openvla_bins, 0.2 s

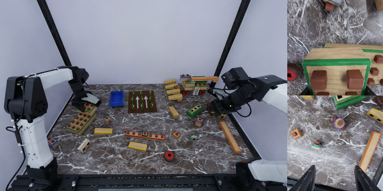R 337 75 617, -10 44 89, 96 -18 20, 51. L -346 69 790, 2 75 66, -29 64 -72, 63. Camera 660, -1 -76 -65

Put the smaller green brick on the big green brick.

128 128 128 128 128 128 139 123 134 133 127 128 128 58
